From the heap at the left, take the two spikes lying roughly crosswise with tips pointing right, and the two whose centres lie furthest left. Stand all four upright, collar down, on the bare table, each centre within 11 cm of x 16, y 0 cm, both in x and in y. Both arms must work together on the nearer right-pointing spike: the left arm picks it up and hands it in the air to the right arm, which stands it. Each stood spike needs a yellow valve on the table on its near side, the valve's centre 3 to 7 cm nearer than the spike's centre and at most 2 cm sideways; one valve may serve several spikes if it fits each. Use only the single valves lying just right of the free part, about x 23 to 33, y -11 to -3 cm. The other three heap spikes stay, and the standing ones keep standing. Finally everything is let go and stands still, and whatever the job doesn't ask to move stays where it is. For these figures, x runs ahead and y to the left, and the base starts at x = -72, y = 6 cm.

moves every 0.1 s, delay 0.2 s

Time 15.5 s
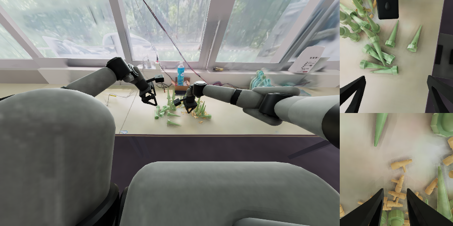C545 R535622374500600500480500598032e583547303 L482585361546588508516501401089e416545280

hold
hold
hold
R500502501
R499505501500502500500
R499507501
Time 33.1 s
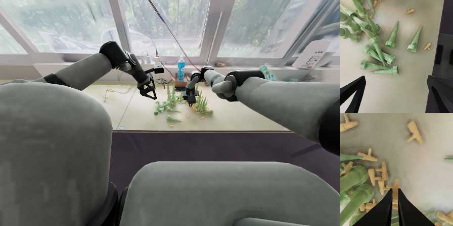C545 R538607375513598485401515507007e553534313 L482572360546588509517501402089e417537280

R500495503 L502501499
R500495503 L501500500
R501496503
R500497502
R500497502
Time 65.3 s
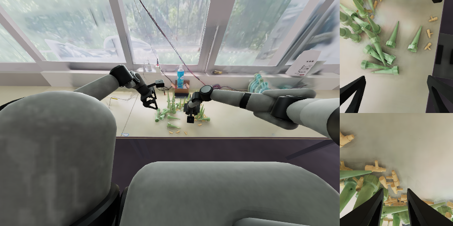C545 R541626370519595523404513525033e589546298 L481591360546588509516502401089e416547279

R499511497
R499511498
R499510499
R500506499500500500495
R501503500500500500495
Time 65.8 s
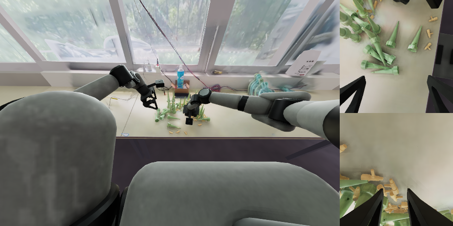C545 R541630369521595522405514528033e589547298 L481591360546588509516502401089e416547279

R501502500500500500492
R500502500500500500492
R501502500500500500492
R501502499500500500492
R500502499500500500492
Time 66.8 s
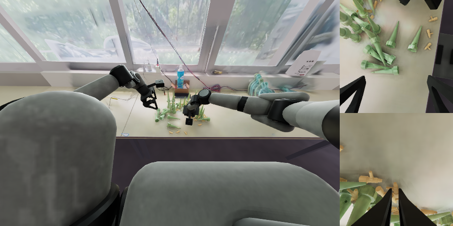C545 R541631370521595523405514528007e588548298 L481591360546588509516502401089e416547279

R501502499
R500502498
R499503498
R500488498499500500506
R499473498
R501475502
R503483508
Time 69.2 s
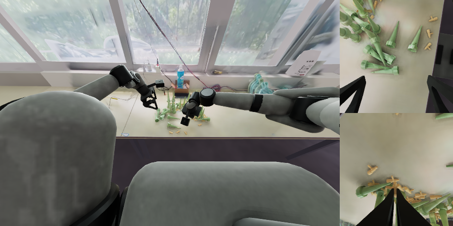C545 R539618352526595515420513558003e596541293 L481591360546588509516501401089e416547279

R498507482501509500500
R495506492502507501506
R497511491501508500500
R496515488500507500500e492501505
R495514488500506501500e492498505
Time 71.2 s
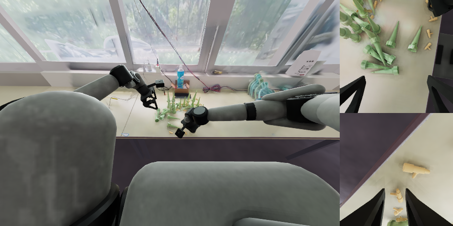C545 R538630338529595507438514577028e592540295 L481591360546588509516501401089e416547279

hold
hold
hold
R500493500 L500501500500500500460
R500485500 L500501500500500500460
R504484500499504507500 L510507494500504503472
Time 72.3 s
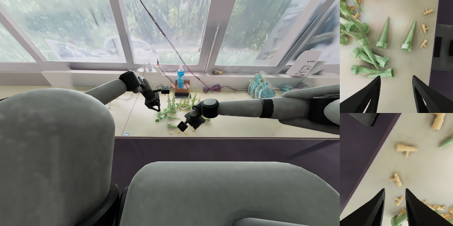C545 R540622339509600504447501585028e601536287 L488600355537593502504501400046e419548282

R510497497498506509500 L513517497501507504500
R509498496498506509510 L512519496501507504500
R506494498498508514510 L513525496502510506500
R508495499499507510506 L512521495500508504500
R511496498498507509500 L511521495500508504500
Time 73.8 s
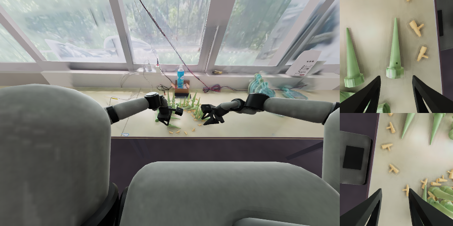C545 R551608340443581510495484599037e617529264 L499622349520598495477500403046e427555289

R512491504498510516500
R512490505499511515500
R510490505498511516500
R510490505498510516500
R508495503499506509500
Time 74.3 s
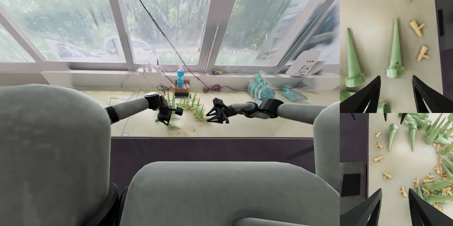C545 R555602342424562520517489598037e618527260 L499622349520598495477500403046e427555289

R506495503500506508500
R504492505500507510500
R506494504499507509500
R504498502499504505500
R502497501499503506500
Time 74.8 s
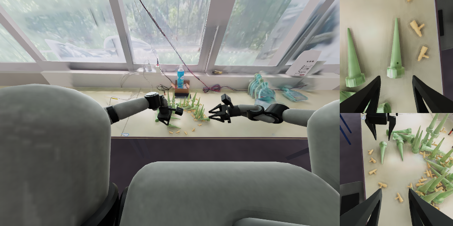C545 R558598345417548529530494595037e618527258 L499622349520598495477500403046e428555289

R502495501499504508500
R502495500499505508500
R502495500499505508500
R502497500500504505500
hold
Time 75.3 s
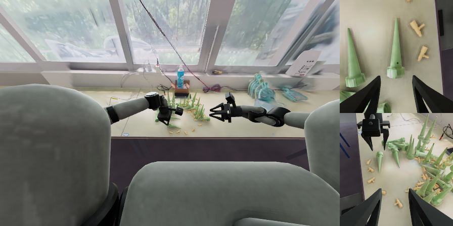C545 R558595346414538535537499593037e619527258 L499622349520598495477500403046e428555289

R501502499
hold
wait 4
L501509500
L502518500500501501500
L502522499
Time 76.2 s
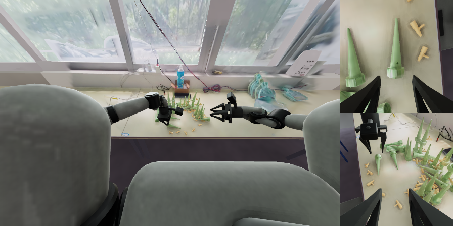C545 R559595346414537536539499592037e619527257 L499622350520598496476501403046e428556289

L501521497
L501515497
L500511498
L500507498500500500495
L500505499500500500495
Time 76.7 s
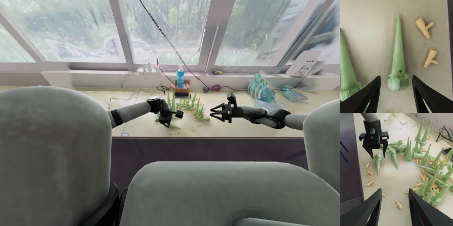C545 R559595346414537536539499592037e619527257 L500629350520598496476501403046e429558289

L499504498499500500492
L499504498499500500492
L499504498499500500492
L499504498499500500492
L499503498500500500492
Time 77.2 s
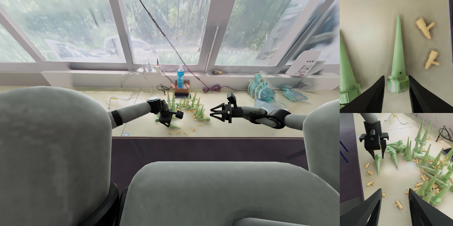C545 R559595346414537536539499592037e619527257 L500629350520598496475501403031e429559289

L500503498500500500492
L501502499500500500495
L501502499499500500495
L499495498499500500506
L499488498
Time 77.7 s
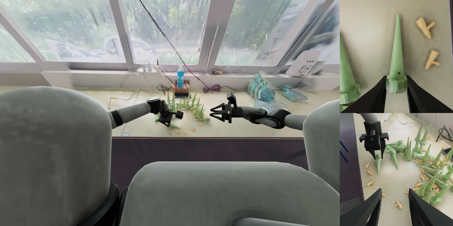C545 R559595346414537536539499592037e619527257 L499629350520598496475501403028e429558289

L499473498
L497461500
L496472502
L496488504
L498498500
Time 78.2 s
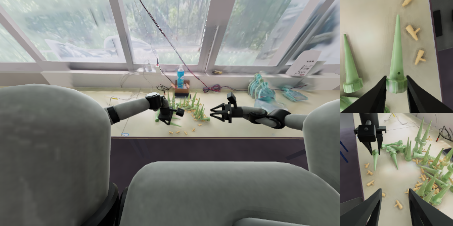C545 R559595346414537536539499592037e619527257 L500619349520598496474501403028e428555289

hold
hold
hold
hold
hold
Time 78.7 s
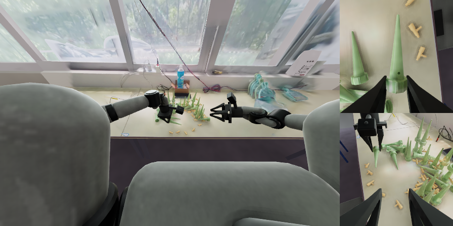C545 R559595346414537536539499592037e619528257 L499619349520598495475501403028e427554289

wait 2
R494500500498500504500 L502493501501496493500
R488500501496501508500 L504487501501492486500
R484500500494501510500 L504487503502490484500
R482501499494500510500 L505492499501490484500
R482502499494500510500 L509492499501490484500
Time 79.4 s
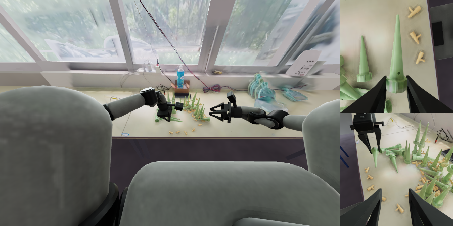C545 R556594347413530538541506591037e619529258 L501613350535594498484504401028e424556286

R482502499494500510500 L510491501501490484500
R482503498494500510496 L512492501500491484500
R482502499494500510500 L513493501501491484500
R482502499494500510500 L514494502501490483500
R482502499494500510500 L514494501501490483500
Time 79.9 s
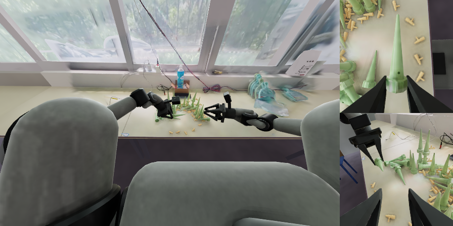C545 R549594348409518538542521588034e618534261 L506607350560580507502507400028e420563279

R482502499494499510500 L515495502501490483500e500517488
R482502499494499510500 L518493502502491483500e501516489
R482501499494500510500 L516493504502491483500
R483502499494500510500 L515494504502490483500
R488502498496499506500 L512496501501494489500
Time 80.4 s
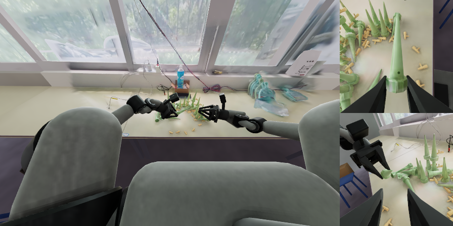C545 R541593349408506539538536585034e618540263 L513603351578560520522505402028e421572272

R489502498497499505500 L511496500501495491500
R490501499497500506500 L510493504502494490500e503508495
R489502499496500506500 L511494503502494489500e503508495
R492502498497499504500 L506498502501496493500
R492501499498499504500 L501502502500498497500
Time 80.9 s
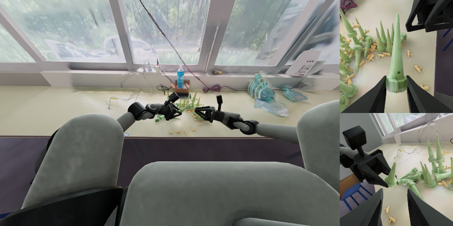C545 R537593349409499540536545582034e617544264 L519600352585544529532502405028e423579268

R491501499497500505500 L501501502
R489501499497500506500 L501500503
R490501499497500505500 L501499503e497494503
R493501498498499504500 L500500502e497494503
R496501499 L499500502
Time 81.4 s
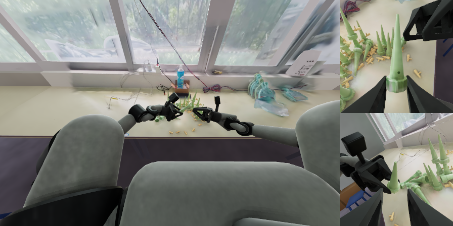C545 R534593350409494542533550580034e616547265 L520600352586541530533500406028e423579268

R497501499 L498500503
R497500499
R498501498
R498501498
R499501499
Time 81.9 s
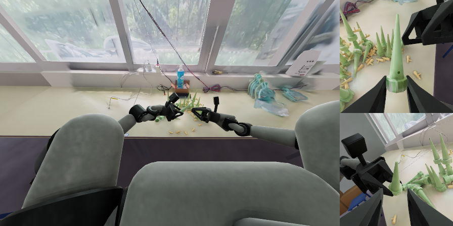C545 R533593350409492542532551580034e616548266 L519600352586541530533500406028e423578268

hold
hold
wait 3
R492500504
R485500508
R483500509
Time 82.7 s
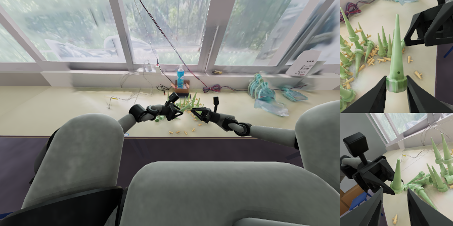C545 R532593350409492540531552580034e615549266 L519600352586541531533500406028e422578268

R487499509
R491499508
R495499506
R495499505
R495500506
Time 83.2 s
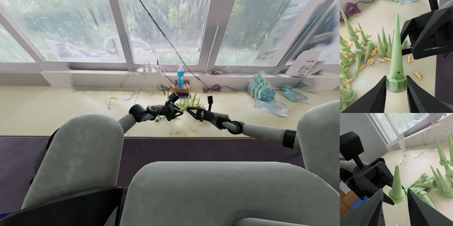C545 R525593352409491540530553579034e613553269 L519600352586541531533500406028e422578268

R494499505
R494498505
R495499505
R497499504501501498495
R500500503501501498495
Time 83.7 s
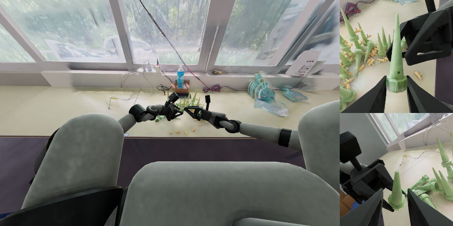C545 R522593354409491540530553579034e612554271 L519600352586541531533500406028e422578268

R501500502501500499492
R500500501501500499492
R500500501501500499492
R500499501501500499492
R500499501501500500492
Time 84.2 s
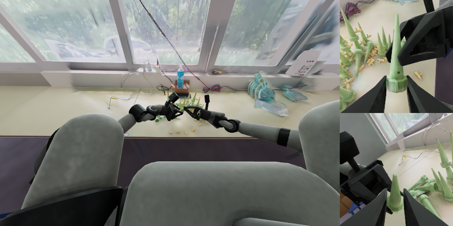C545 R522593354409492541531553579020e612554271 L519600352586541531533500406028e422578268

R500500501501501500493
R500500501501500500494
R500500501500500500495
R500500500500500500495
R500500500500500500506
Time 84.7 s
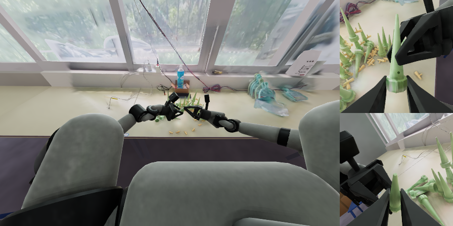C545 R522593354409492540531552580015e612554271 L519600352586541531533500406028e422578268

hold
hold
hold
L500501500500500500516
L500501500500500500516
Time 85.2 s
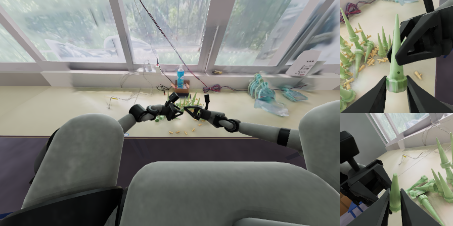C545 R522593354409492540531552580015e612554271 L519600352586541531533500406028e422577268

L487494495500500500510
L474489491
L474488490e476470488
R503503498501500497500 L482497492503506505500e482469498
R506505496502500494500 L484499497507511510500
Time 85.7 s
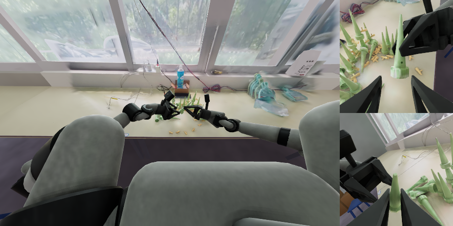C545 R522593355409492540531552580015e612553271 L511596351586541531534501406042e418572266

R508505495503500492500 L484497505510514512500
R509506494503500491500 L484501509510514513500
R507508494503500492500 L486504511510514513500
R505509495503500492500 L489503510510514512500
R504510495502500492500 L490503511510514511495e503493512
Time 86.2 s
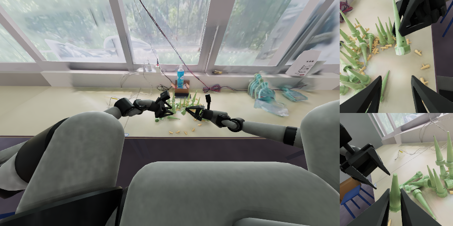C545 R525595353409502540537543582015e614550270 L503598352582555519511519402042e414563268

R504509495502500492500 L490503511510514511495e504494513
R503509495503500492500 L490503512510514512492
R502511494503500492500 L492503512510514511495
R501512495502499492500 L492504511509514511500
R501512496502499492500 L491505511509514512500
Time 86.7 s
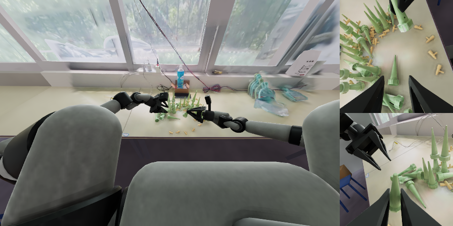C545 R527599351410512541543533584015e614548269 L497601358573568511482534408032e416560274

R501511497503500492500 L492505512509514512500
R500512496502500492500 L493505512509514511500
R499512496502500492500 L493506512509514511500
R499511497503500492500 L493506512510514512500
R498511496502500492500 L493506512510514512500
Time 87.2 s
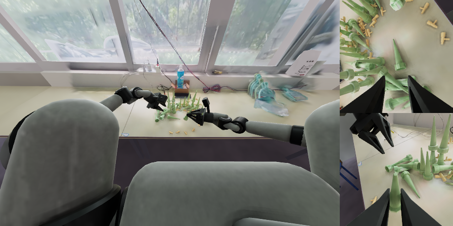C545 R528604350412523542547523585015e614547269 L492604364559580507454541421032e420560280

R497512496502499493500 L493507512509514512500
R496510497503499493500 L492508512509514512500
R496511498503500492500 L493507512509514512500
R497512498502500492500 L494507512509514512500
R495510498502499493500 L494507513509514512500
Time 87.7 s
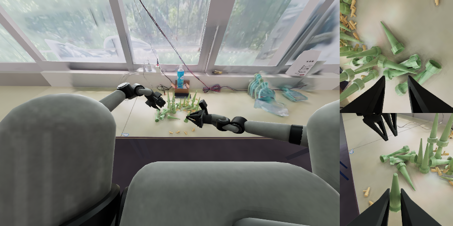C545 R528609350417534544550512586015e614546270 L487609370543590509428540443032e425560286

R495510498503499493500 L494508512509514512500
R495511498503499492500 L493509512509513512500
R495511499502500492500 L495509512509514511500
R495510500502500493500 L496509513509514511500
R495511499502499496500 L497507512509512510500
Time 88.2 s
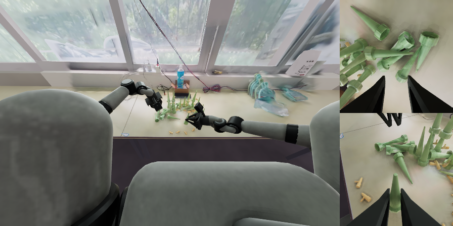C545 R527615350422543546551501586015e613547272 L482614375525596515410529468032e430560292

R497514498 L499505509507510508500
R500515498 L499505507506508506500
R500512497 L499502506504505504500
R498507498 L500502504504505503500
R498506499 L500505504504506504500
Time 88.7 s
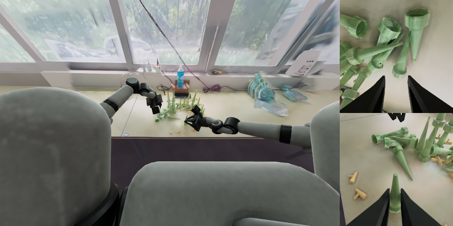C545 R526619350424545546551497586015e612549273 L480618379515596522403518485032e434561295

R499507498 L500506504505506505500
R499508498 L503507503504507505500
R498507498 L502506502503506504500
R498505498499500501519 L503502501502503501500
R498502498500500501519 L502501500
